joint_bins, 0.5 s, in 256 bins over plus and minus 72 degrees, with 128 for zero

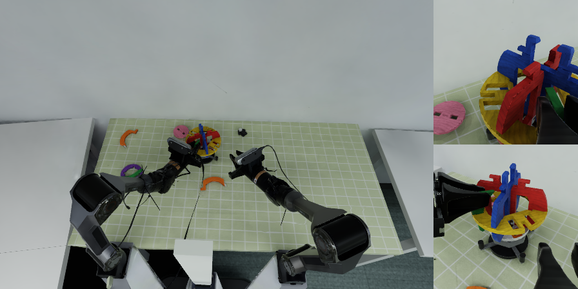R joints 24 82 -29 -22 -31 15, 339 -103 174, 77 54 -34, 58 -82 0, 22. L joints -36 101 -40 -10 -44 6, 394 49 148, 85 -46 -25, -48 -88 0, 16. Camera -128 -32 944, 55 0 -83, 3 -100 2

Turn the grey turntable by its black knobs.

127 141 125 124 120 126 55 127 122 134 126 128 129 39
